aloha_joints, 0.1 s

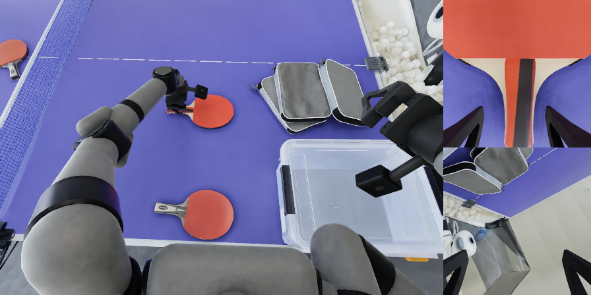R joints 43 69 127 -142 30 -39 -89, 273 -251 452, 79 0 -62, 31 87 40, 89. L joints -48 18 -48 -53 -30 19 -71, 565 198 30, 0 1 -100, -100 -1 0, 58. Camera 49 12 775, 42 2 -91, 4 -100 0
[-0.835, 0.317, -0.834, -0.931, -0.522, 0.330, -1.244, 0.64, 0.749, 1.207, 2.210, -2.472, 0.516, -0.680, -1.560, 0.99]

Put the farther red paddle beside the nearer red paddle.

[-0.819, 0.299, -0.821, -0.908, -0.539, 0.316, -1.220, 0.62, 0.749, 1.207, 2.210, -2.472, 0.516, -0.680, -1.560, 0.99]
